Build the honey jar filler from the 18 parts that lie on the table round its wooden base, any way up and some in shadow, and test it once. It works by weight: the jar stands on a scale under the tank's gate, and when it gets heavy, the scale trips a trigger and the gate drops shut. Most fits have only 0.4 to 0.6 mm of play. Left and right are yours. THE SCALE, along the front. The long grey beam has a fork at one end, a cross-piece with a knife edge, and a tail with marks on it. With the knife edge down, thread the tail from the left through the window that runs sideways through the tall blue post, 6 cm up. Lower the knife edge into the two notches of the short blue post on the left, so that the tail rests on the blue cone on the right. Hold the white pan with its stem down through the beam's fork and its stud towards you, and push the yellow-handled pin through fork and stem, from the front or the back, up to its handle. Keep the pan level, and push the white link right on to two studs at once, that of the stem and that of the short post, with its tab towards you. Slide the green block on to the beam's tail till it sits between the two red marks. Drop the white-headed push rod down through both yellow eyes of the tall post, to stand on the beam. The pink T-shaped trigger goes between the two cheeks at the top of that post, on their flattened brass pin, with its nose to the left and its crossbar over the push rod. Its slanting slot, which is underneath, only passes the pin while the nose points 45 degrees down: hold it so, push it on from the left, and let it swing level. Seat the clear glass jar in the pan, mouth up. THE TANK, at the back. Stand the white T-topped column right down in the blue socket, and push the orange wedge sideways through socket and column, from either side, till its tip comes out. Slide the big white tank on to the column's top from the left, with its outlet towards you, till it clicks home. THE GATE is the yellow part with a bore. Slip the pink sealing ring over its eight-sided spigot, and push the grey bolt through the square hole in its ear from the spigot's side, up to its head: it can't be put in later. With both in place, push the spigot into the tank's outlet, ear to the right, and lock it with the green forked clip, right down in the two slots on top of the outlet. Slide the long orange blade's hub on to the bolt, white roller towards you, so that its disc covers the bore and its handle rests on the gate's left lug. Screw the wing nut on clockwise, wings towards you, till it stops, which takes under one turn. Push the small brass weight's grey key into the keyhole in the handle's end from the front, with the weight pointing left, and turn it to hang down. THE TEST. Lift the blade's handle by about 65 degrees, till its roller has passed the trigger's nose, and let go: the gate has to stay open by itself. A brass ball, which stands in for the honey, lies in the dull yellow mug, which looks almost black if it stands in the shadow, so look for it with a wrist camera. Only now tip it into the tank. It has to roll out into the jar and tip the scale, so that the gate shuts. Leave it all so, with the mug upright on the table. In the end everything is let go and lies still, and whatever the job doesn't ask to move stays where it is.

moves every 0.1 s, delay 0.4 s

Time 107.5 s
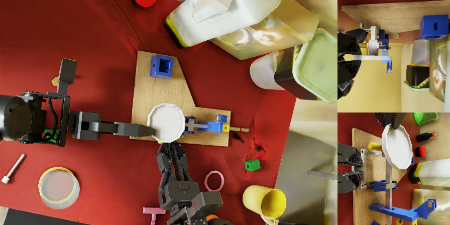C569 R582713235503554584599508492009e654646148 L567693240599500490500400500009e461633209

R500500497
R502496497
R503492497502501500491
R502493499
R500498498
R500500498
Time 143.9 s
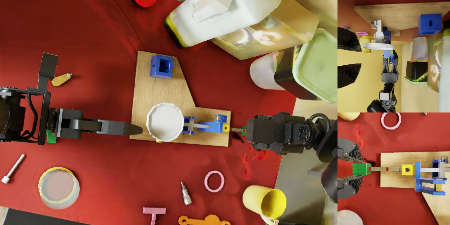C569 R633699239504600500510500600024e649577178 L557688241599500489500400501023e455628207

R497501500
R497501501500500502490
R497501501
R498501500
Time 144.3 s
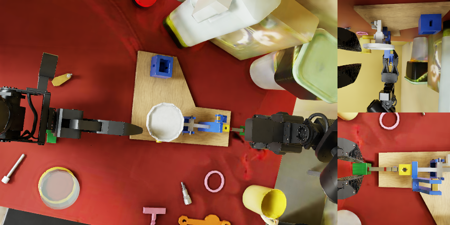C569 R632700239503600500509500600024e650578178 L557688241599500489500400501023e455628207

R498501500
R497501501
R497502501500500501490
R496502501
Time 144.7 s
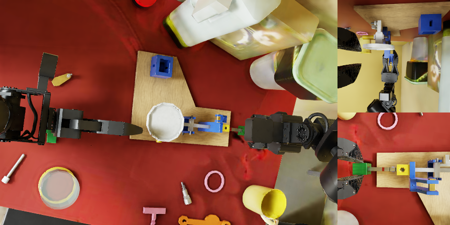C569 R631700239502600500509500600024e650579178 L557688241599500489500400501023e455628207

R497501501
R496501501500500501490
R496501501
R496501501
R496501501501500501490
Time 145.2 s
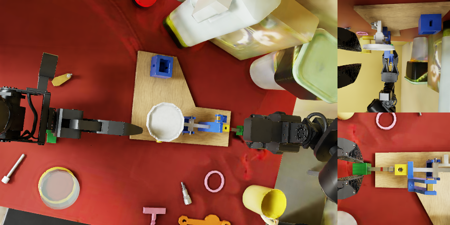C569 R630701239501600500510500600024e650579178 L557688241599500489500400501023e455628207

R496501501
R497501500
R497501500500500501490
R497502500
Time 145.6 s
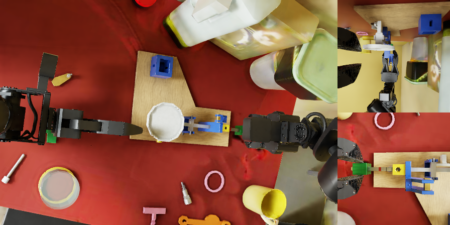C569 R629701239500600500510500600024e650580178 L557688241599500489500400501023e455628207

R497502500500500502490
R497501500
R497501500
R497501501
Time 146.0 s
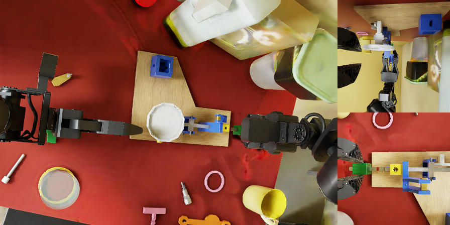C569 R628701239499600500509500600024e650580178 L557688241599500489500400501023e455628207

R497501501
R496501501500500501490
R496501501
R496502501
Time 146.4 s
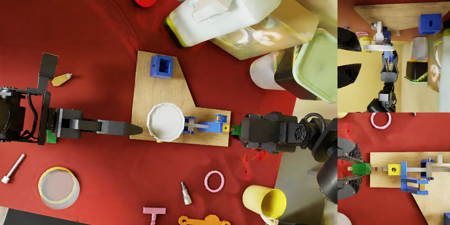C569 R627702239498600501510500600024e650580178 L557688241599500489500400501023e455628207

R497502501500500501490
R496501500
R497501500
R497501501500500501490
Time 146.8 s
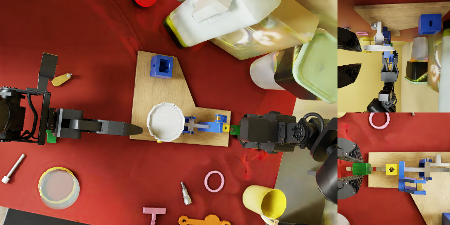C569 R626702239497600501510500600024e650581178 L557688241599500489500400501023e455628207

R496501501
R496501501500500501490
R496501501
R497501500500499501490
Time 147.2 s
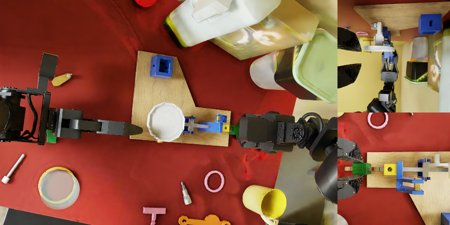C569 R625702239496600501510500600024e650581179 L557688241599500489500400501023e455628207

R497501500
hold
hold
hold
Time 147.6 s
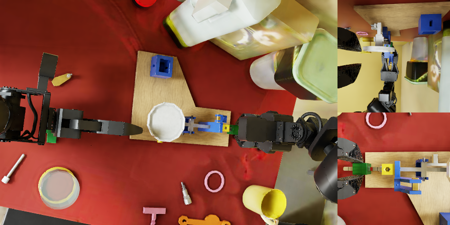C569 R624703240495600501509500600024e650582179 L557688241599500489500400501023e455628207

hold
R498500500
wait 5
R498500500
R498500500
R498500500
hold
hold
hold
hold
R499500500500500500515
R500500500500500500515
R500500500500500500514
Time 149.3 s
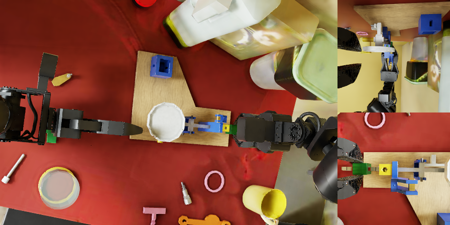C569 R624703240495600501509500600024e650582179 L557688241599500489500400501023e455628207

R503500500500501500507
R503500500
R503500500
R503500501
R502500501
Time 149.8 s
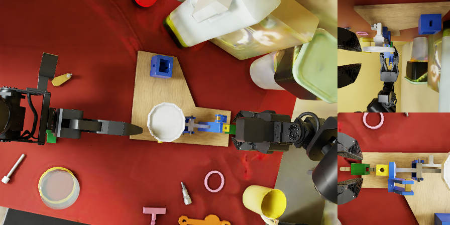C569 R623703240494600500509500600038e650582179 L557688241599500489500400501023e455628207

R502492500
R502484500
R504463501
R506447501
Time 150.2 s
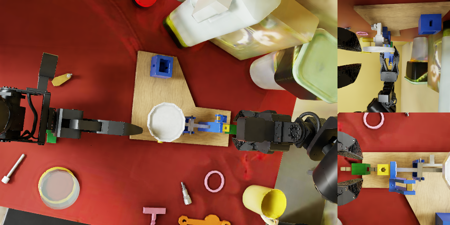C569 R623702240494600500509500600038e650580178 L557688241599500489500400501023e455628207

R517442504
R527445504
R535449503
R538451501
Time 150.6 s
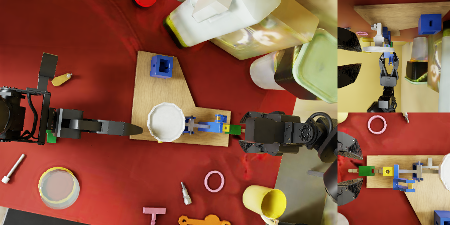C569 R625688239494600499509501600038e652574174 L557688241599500489500400501023e455628207

R538452501
R539452501
R525471501
R512490502
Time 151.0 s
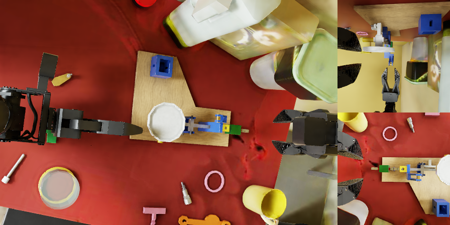C569 R635670239493600500509501600038e656565166 L557688241599500489500400501023e455628207

R503501498
R503502498
R503502498
R502502498
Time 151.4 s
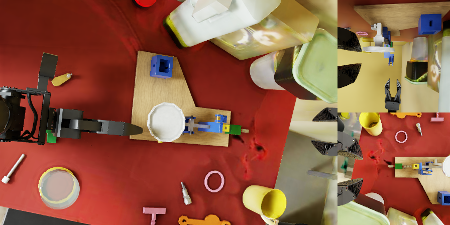C569 R644657240493600501509500600038e659561160 L557688241599500489500400501023e455628207

R501501499
hold
hold
hold
L497501499501500502500e496497499
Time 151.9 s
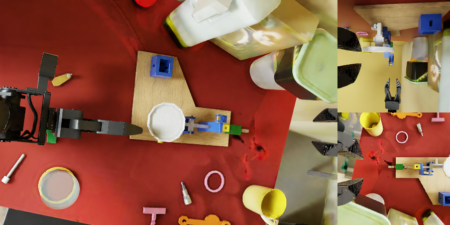C569 R645658240494600501510500600038e659561160 L557688241599500489500400501023e455628207

L487505496504502505500e490491497
L472510493509504510500e481483494
L456515490512505514500e473475489
L443516487514505517500e466469482
L433518483516506520500e462465475
L427516481518506521500e461463466
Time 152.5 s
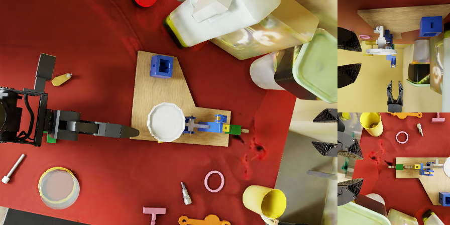C569 R645658240494600501510500600038e659561160 L552690239599508486507400495023e451624205

L425514479519505520500e462464458
L427510477519504519500e464467449
L435507475519503517500e469472443
L447502476519502514500e475478438
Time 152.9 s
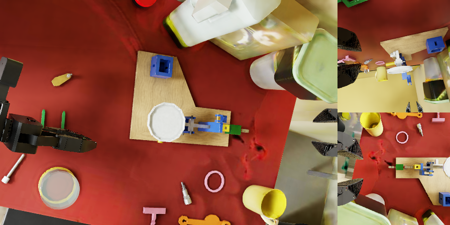C569 R645658240494600501509500600038e659561160 L522699231589542483535412467023e436610194

L461500476518501511500e481487435
L475497479518500508500e487493436
L487494484517500505500e493498441
L496492488515499503500e498502447
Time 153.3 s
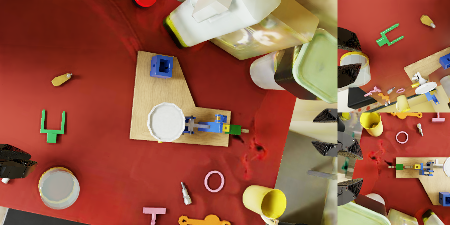C569 R645658240494600501509500600038e659561160 L499703223577564492551433446023e426601176

L502491493513498502500e501505456
L505492496510499501500e502505467
L505494499506499500500e502504481
L503497500e501502492
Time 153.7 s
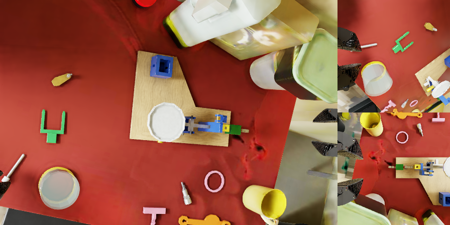C569 R645658240494600501510500600038e659561160 L491702216569571510556455431023e422599152

hold
hold
hold
hold
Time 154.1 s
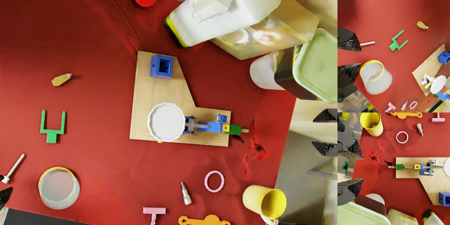C569 R645658240494600501510500600038e659561160 L492700215569571516557460429023e422600144

L496505497502499502500e501500493
L488516490506495508500e504501475
L483524481511489513500e510502454
L488519478514485514500e517502441
L495506482516484512500e523502440
L502494491515485509500e524502449
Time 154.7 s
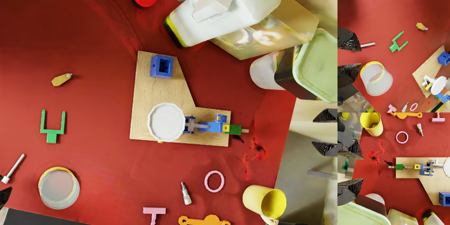C569 R645658240494600501510500600038e659561160 L488704214561575525564471429023e425600135

L504491495510489505500e518502466
L505494498504496501500e509501485
L502498499
hold
